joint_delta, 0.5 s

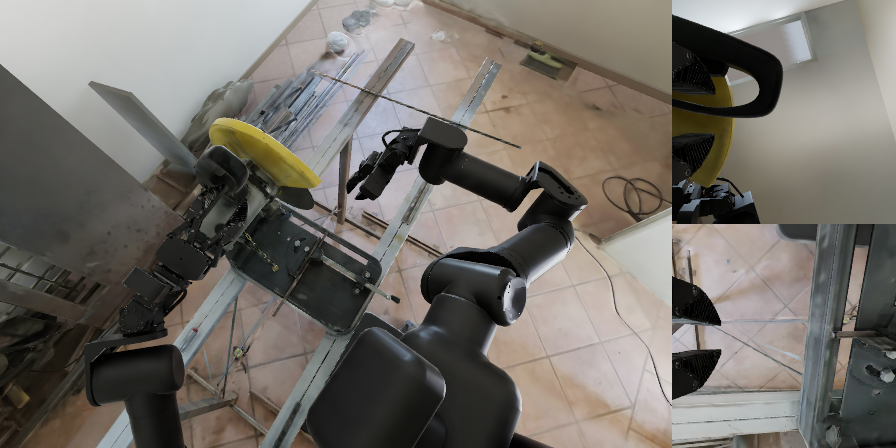R joints 44 -55 -41 -117 11 -3 69, 330 -440 97, 33 26 -91, 94 0 35, 21. L joints -52 23 -40 -107 44 20 -40, 434 -152 456, -2 -100 10, -96 0 -28, 35. Camera 134 -17 1025, 19 -31 -93, -85 -53 0

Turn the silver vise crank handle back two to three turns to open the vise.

R500500500500500500500501 L520534516463516502499501
